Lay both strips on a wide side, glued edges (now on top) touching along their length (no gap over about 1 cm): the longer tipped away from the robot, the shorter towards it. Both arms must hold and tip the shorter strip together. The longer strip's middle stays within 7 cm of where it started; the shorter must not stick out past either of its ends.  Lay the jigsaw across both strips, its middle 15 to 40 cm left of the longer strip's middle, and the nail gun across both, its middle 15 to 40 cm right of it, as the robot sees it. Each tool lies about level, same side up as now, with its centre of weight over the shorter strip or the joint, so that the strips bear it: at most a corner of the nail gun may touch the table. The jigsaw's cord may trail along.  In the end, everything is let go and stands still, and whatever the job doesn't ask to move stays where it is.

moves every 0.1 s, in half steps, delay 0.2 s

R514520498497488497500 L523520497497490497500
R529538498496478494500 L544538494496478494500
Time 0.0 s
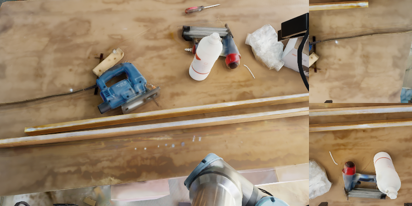C566 R579584329497589546400500492087 L404585317495588546401499489087

R550568496492462490494 L577568491492462490491
R566590495488448488494 L602588487489450486491
R582610493487438485489 L626608484488438484485
R592624491484430482489 L642622482486430483485
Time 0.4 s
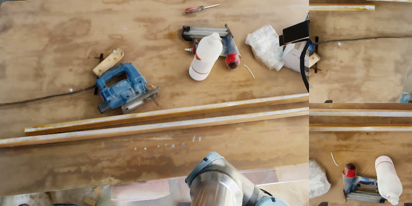C566 R582588329495590544401503484087 L409589316493589544402502481087

R599634490484424482488 L651630480484426482483
R603638489485422480491 L657636478485422480488
R606640488483420479489 L659638477483422479484
R606642488483418479492 L661640478483420479488
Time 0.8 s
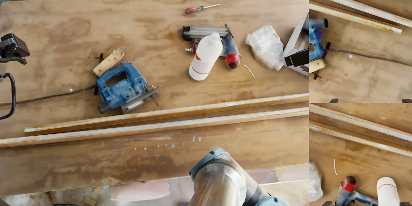C566 R593602328491593536410507457078 L425603314489593536411507455074

R606642488483418479489 L662640476483420479484
R606642488482418481491 L664640477483420479487
R606642488482418481489 L664642477483420479484
R606642488482418481491 L664642477483420479488
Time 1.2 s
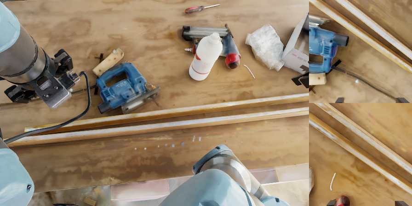C566 R606619327488596526430511429069 L445619312488596525431510428061

R606642488483420479489 L664642477483420479484
R608642489483420479492 L664642477483422479488
R606642488483420479489 L664640477483422479485
R606640488483420479491 L662638476483422479488
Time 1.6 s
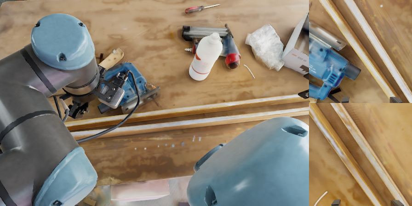C566 R619636326490598515459509409060 L464636310490598515460509409049

R597628489484426482490 L648628479484428482485
R587616491486434483492 L635616482486434483489
R569594492489446486494 L608592485489448486492
R553572493490458489500 L585572487490460489495
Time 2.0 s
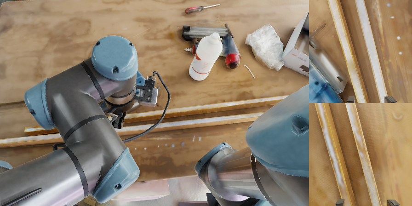C566 R631652325495600506491505401052 L484652307495600506492505400037

R535548496493472492500 L554548491493474492500
R521530496495484496500 L533528495495484496500
R512516499496492498500 L517516497496492498500
R504508500 L510508498
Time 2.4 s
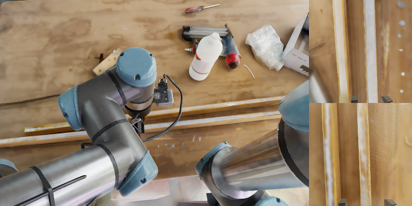C566 R639662324499600501510501401047 L495662306499600501510501401030

R503504499 L505504498
L504500500
hold
hold
